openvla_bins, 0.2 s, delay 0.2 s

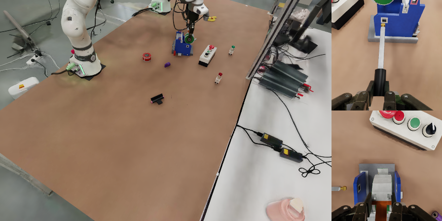R 175 -545 1304, -5 60 80, -5 80 -60, 35. L 185 -707 1496, -12 95 30, -99 -11 -4, 20. Camera 863, 6 -60 -80

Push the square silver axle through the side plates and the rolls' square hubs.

128 128 128 128 128 128 0 128 128 128 128 128 128 1
